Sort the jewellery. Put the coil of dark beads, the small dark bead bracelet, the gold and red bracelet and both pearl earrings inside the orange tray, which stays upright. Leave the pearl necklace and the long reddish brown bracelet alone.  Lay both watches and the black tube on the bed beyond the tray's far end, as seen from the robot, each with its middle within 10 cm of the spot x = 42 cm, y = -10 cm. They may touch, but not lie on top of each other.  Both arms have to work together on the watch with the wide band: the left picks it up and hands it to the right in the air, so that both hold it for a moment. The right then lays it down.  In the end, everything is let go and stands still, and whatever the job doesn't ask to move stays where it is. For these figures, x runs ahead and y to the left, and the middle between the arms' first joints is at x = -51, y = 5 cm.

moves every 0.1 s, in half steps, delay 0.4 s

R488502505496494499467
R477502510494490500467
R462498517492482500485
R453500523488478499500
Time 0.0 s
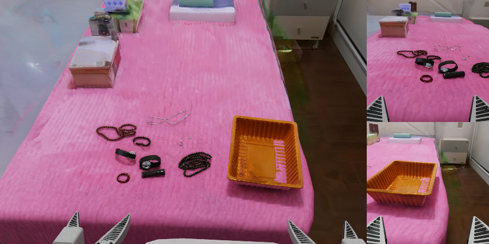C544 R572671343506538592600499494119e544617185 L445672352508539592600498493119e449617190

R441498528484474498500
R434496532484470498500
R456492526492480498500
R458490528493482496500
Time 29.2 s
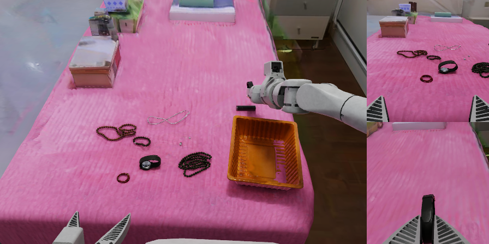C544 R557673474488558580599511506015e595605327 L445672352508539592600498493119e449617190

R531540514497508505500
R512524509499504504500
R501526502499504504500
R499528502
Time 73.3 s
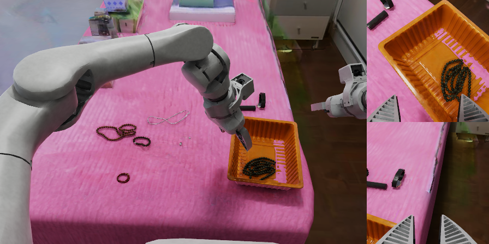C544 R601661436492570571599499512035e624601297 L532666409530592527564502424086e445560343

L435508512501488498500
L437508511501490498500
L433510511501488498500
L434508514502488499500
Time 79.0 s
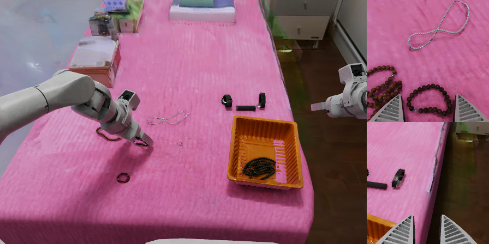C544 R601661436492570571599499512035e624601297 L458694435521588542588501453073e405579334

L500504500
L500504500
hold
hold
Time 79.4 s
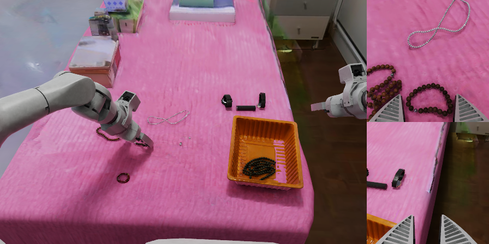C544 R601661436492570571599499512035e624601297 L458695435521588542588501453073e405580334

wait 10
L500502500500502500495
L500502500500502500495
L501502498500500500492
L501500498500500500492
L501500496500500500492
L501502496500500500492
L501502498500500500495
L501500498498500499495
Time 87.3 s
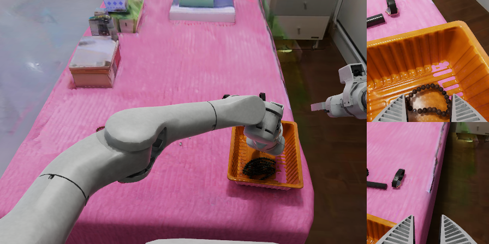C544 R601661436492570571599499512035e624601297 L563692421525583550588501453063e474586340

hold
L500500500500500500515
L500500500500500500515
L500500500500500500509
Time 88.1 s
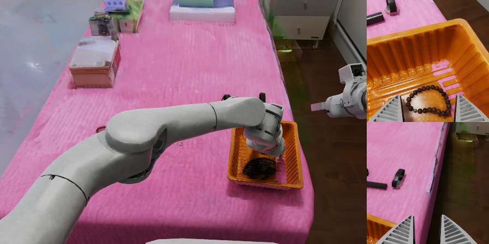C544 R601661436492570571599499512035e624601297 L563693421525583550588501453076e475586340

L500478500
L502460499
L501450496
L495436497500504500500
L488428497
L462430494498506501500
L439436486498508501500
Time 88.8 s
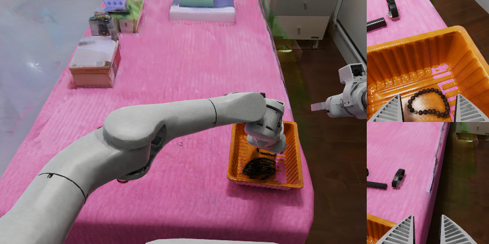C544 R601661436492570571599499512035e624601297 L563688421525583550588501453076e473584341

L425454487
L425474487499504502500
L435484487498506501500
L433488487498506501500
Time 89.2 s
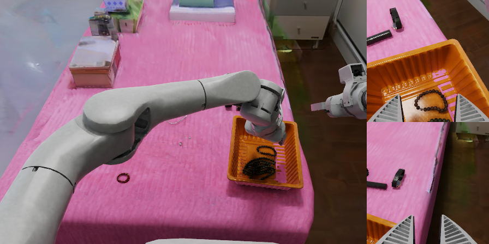C544 R601661436492570571599499512035e624601297 L560677420527583548587501450076e467577343

L430490482498506499500
L436492483498506499500e434474493
L433492487498506501500e439470488
L433484489499506502500
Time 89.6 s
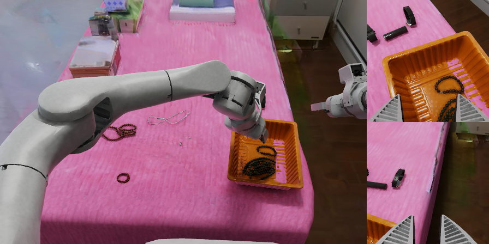C544 R601661436492570571599499512035e624601297 L546671417527584547585502447076e449574346

L436490485499506502500
L432494484499508502500
L428494483498508501500
L431496486498506501500
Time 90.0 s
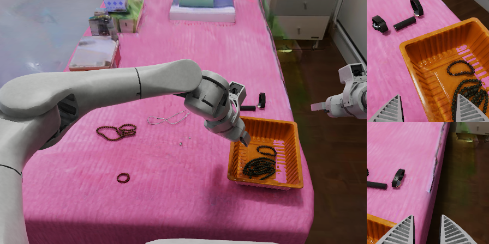C544 R601661436492570571599499512035e624601297 L533670414529585544582501443076e436570345

L431496486499506502500
L428496483499508502500
L434496485498508501500
L432494484497506503500
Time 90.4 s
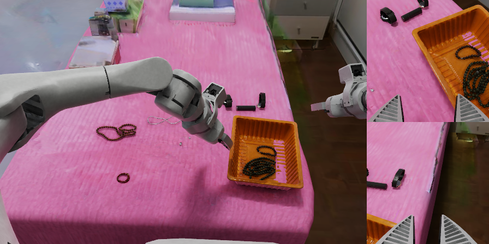C544 R601661436492570571599499512035e624601297 L520669410531586541579501439076e423569341

L428494483499506504500
L434494485499506502500
L434494485498508501500
L430492484499508502500
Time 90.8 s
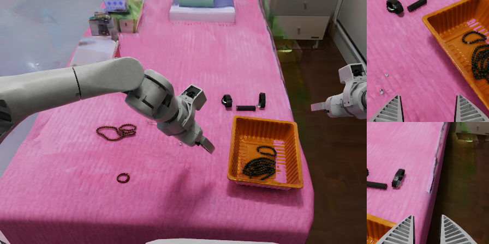C544 R601661436492570571599499512035e624601297 L506669407532586538575501434076e411568336

L434492485499506502500e454510463
L434494485498506501500e456510462
L426506476495506503500
L433502479498506501500
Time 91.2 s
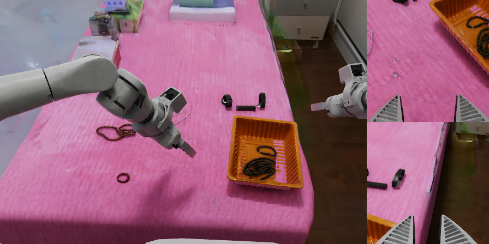C544 R601661436492570571599499512035e624601297 L494669404533587536572501431076e402567330

L435496481499506502500
L428496481499506502500
L434494483498504501500
L434494483498504501500
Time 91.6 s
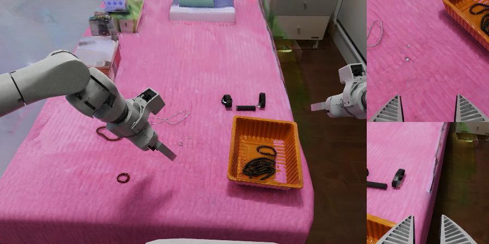C544 R601661436492570571599499512035e624601297 L479668401534588533568501427076e393568321

L432492484499506502500
L436494483
L436500483498504501500
L432504482
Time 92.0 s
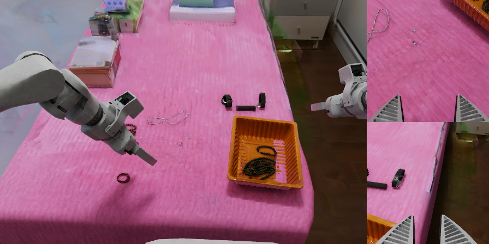C544 R601661436492570571599499512035e624601297 L466668397535589530565501424076e386569313

L449502489500502500500
L463512492
L470518494500504500500
L473522493
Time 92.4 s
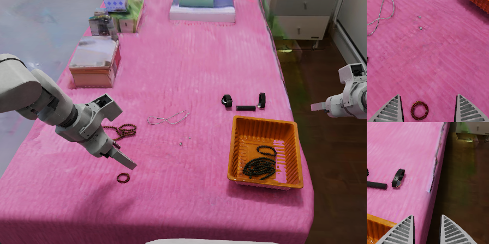C544 R601661436492570571599499512035e624601297 L452669394534590528562501421076e382569305

L485512496
L494514498
L499518502
L499520502
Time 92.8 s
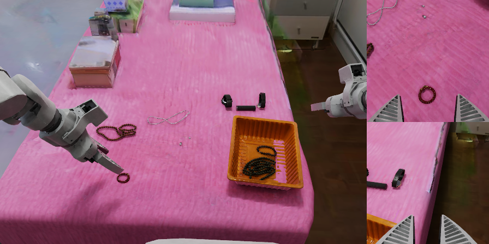C544 R601661436492570571599499512035e624601297 L444671393535590527560501420076e379570300

L499516502
L499512502
L501510502
L501512504
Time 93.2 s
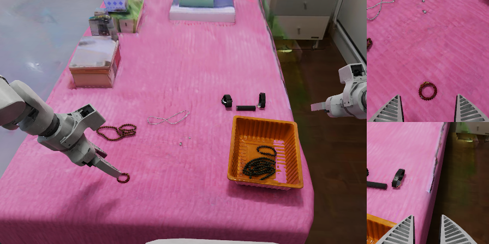C544 R601661436492570571599499512035e624601297 L443675392535590527560500420076e379571299

L501512502
L501510502
L500504500
L500502500
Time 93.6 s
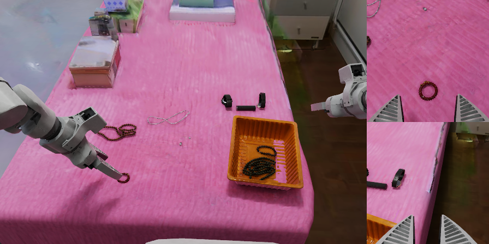C544 R601661436492570571599499512035e624601297 L443677393535590527560501420076e379572300

hold
hold
hold
hold
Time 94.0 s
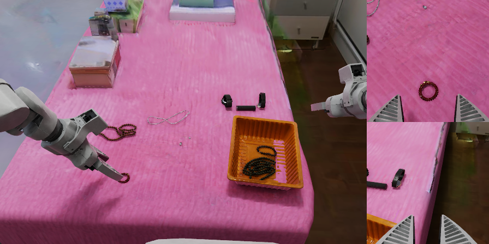C544 R601661436492570571599499512035e624601297 L443679393535590527560501420076e379572301

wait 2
L502504501500502500495
L504508501500502500495
L505514503500500500492
L505518505500500500492
L509524504498500499492
L511526507500500500492
L513528505500500500492
L511528505498500499493
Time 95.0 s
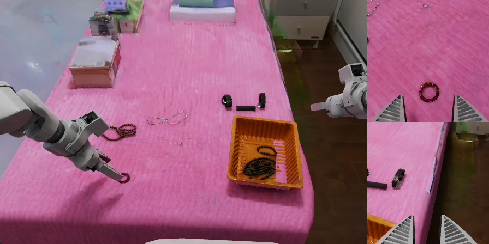C544 R601661436492570571599499512035e624601297 L444681394535590527559501420067e380573302

L511526505
L511522505
L509520504
L507518504
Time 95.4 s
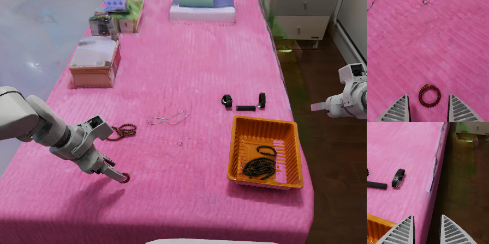C544 R601661436492570571599499512035e624601297 L446686395535590527559501420054e381574305

L506512502
L506510500
L506510502
L504508501
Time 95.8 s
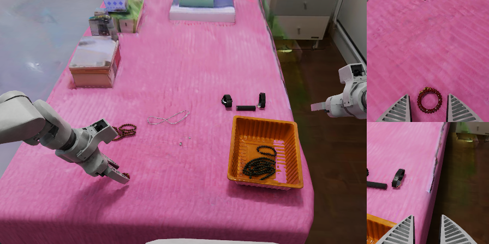C544 R601661436492570571599499512035e624601297 L447690396535590527559501420052e382576308

L502508501
L502510501
L502508501
L502506501
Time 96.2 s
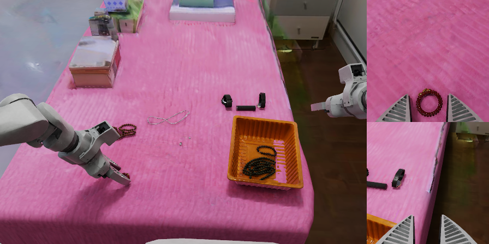C544 R601661436492570571599499512035e624601297 L448693397535590527559501419052e383577309

L502504501
L500504500
hold
L500504500
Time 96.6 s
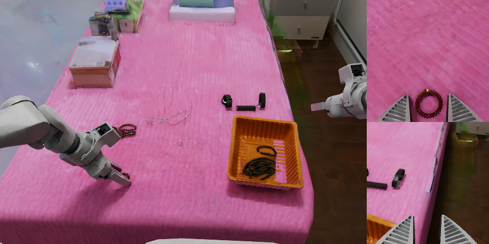C544 R601661436492570571599499512035e624601297 L448694397535590527559501419052e383577310

L500504500
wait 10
L501502498500500500495
L501502498500500500495
L501500498500500500492
L499498498500500500492
L499498498500500500492
L501500498500502500492
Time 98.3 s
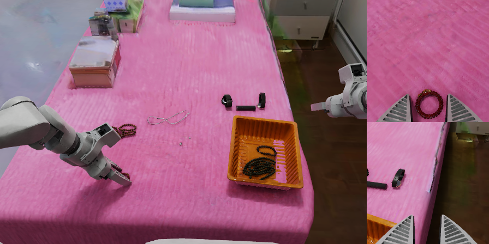C544 R601661436492570571599499512035e624601297 L448694397535590527559501420050e383577310

L502500499500502500492
L500498500500500500492
L500498500500500500495
L500488500500500500506
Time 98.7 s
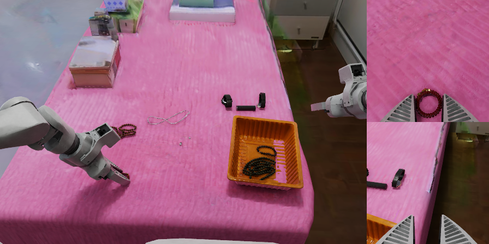C544 R601661436492570571599499512035e624601297 L448694397535590527559501420038e383577309

L501476498
L501458498
L502446501500498500500
L511434505501494498500
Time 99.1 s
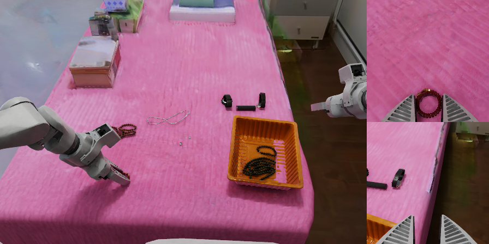C544 R601661436492570571599499512035e624601297 L448694397535590527559501419037e383577309

L521428506502492499500
L541440511502490501500
L557454513502490501500
L553466512
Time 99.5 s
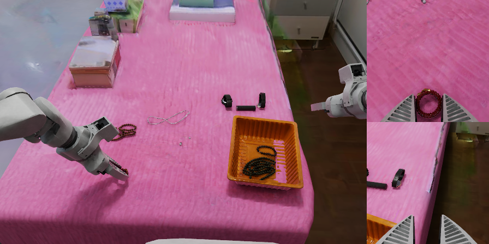C544 R601661436492570571599499512036e624601297 L449687396535590527560500420037e382575308

L555478512502494501500
L564484515502488501500
L564488515500490500500
L565492513500490500500
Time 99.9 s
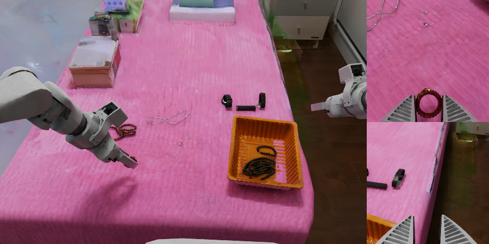C544 R601661436492570571599499512036e624601297 L457676398533589530566501425037e384571311

L569492514502488499500
L569492514502490499500
L568494516502490499500
L572496517502488499500
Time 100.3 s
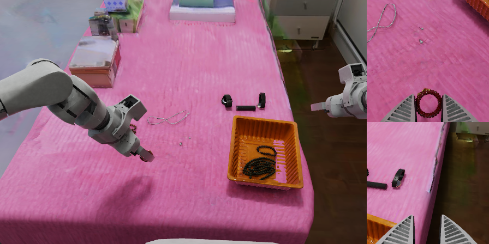C544 R601661436492570571599499512036e624601297 L469673401531589533572501430037e389570318

L569496514501488498500
L571494512501488498500e546514539
L573494515502486499500e550514540
L570500508501488498500
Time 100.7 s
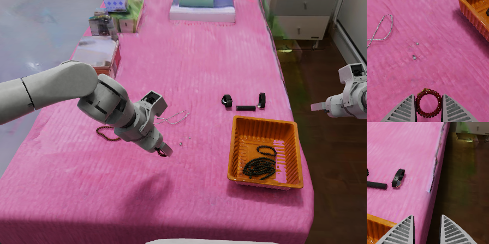C544 R601661436492570571599499512036e624601297 L482672404528588538578502437037e397571326

L572496510501488498500
L575494513502486499500
L572496510502488499500
L572496510501488498500e570476526
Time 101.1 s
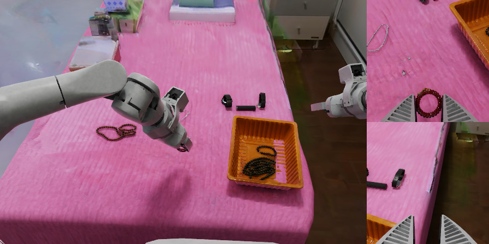C544 R601661436492570571599499512036e624601297 L496671408525587542584502446037e406572334

L573496513501486498500e578468525
L573476523505488497500
L572482517504488499500
L573490515502488499500
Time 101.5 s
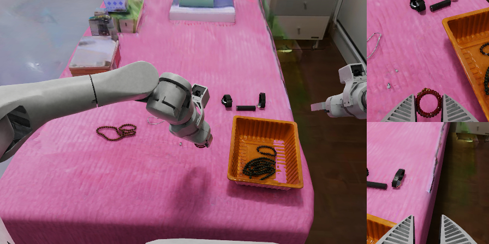C544 R601661436492570571599499512036e624601297 L508670410522587545588502453037e416573339

L572492510501490498500e583476507
L572496510501490498500e589472500
L580482519505488497500
L565488513502492499500
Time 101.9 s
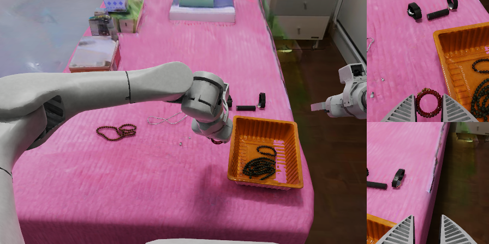C544 R601661436492570571599499512036e624601297 L522669414517586548593502464037e433569344

L560506509502492501500e581490490
L565516511502490499500e593496483
L556500508503494497500
L542516505501496498500
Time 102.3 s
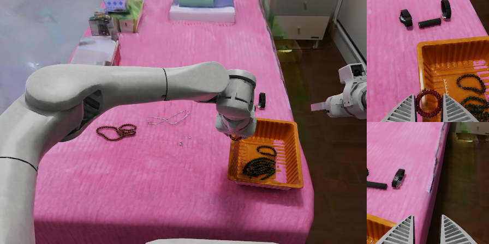C544 R601661436492570571599499512036e624601297 L536669416514586550596501472037e450567344

L540538506500492500500
L533552500500494500500e563520481
L524554496501494498500e550516484
L516520502
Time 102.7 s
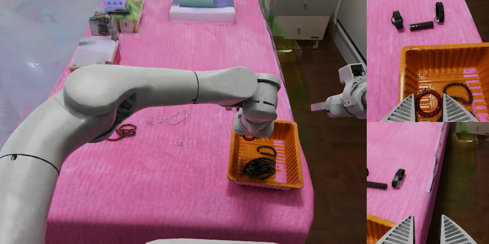C544 R601661436492570571599499512036e624601297 L545671418511585551597501477037e463567342

L511520499
L504530499500498500500
L504526499
L504520499
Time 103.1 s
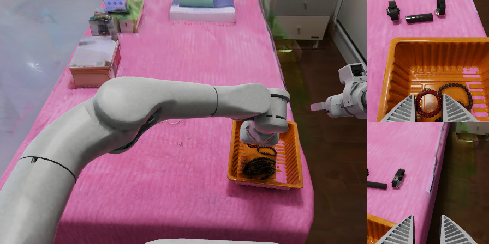C544 R601661436492570571599499512036e624601297 L550681419508585552598501483037e474572339

L504518501501498498500e512504493
L503518503e514502493
L508504502
L504502501
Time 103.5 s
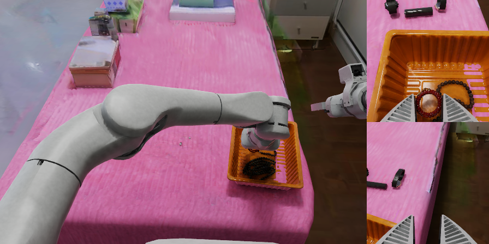C544 R601661436492570571599499512036e624601297 L550686419507585552599501484037e476574339

L504506501
L504510499
L502510499
L502508499
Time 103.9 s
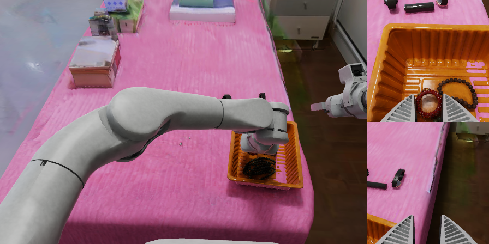C544 R601661436492570571599499512036e624601297 L550689419507585553599501485037e478576338

L504506501
L503504503
hold
hold
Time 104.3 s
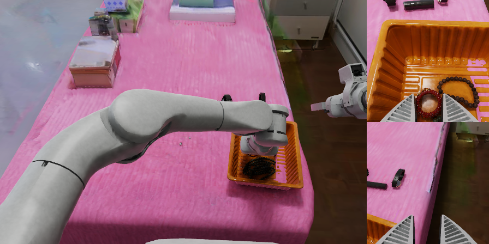C544 R601661436492570571599499512036e624601297 L550691419507585552599501485037e478576338

hold
hold
hold
hold
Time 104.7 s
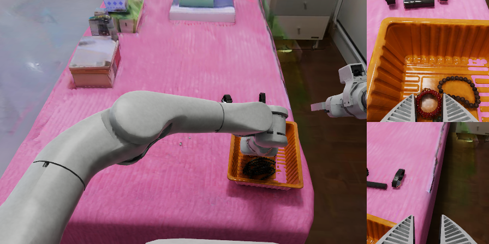C544 R601661436492570571599499512036e624601297 L550692419507585552599500485037e479577338

hold
L500500500500500500515
L501500498500500500515
L501500498500500500509
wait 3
L500488500
